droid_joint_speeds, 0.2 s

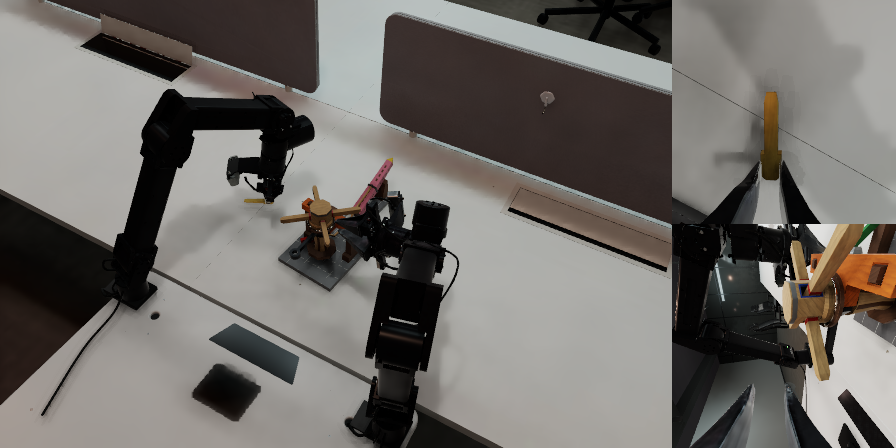R joints 15 74 40 0 -71 56, 235 -70 196, -1 98 -18, 0 -18 -98, 24. L joints -20 117 92 -70 -7 -141, 352 196 41, -9 14 -99, 86 51 0, 15. Camera -491 -472 1125, 58 33 -74, 50 -86 0

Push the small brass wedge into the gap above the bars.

[0.00, 0.00, 0.00, 0.00, 0.00, 0.00, 0.72, 0.00, 0.02, 0.01, 0.01, 0.00, 0.00, 1.00]
